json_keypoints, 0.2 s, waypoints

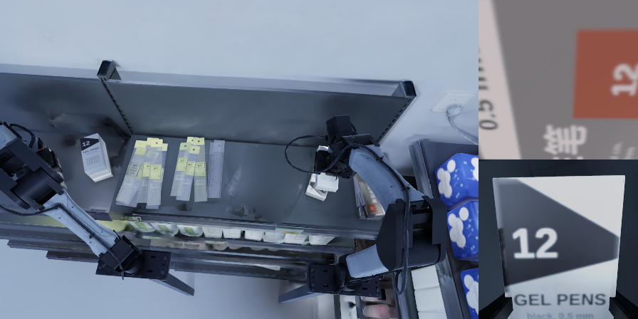R 313 -258 98, 24 -3 -97, -9 -100 1, 58. L 252 650 38, 3 1 -100, 55 -83 1, 66. Camera -114 1 930, 47 2 -88, 7 -100 1
{"right": {"points": [284.8, -254.0, 214.1, 317.0, -218.8, 97.3, 309.6, -296.5, 97.9]}, "left": {"points": [248.5, 649.1, 157.6, 275.5, 614.3, 38.0, 228.2, 685.7, 37.2]}}

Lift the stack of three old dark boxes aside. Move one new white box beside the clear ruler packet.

{"right": {"points": [284.1, -254.2, 217.3, 316.3, -227.9, 100.8, 310.7, -287.4, 101.1]}, "left": {"points": [249.2, 650.1, 171.6, 272.0, 629.3, 51.8, 238.8, 679.4, 51.8]}}
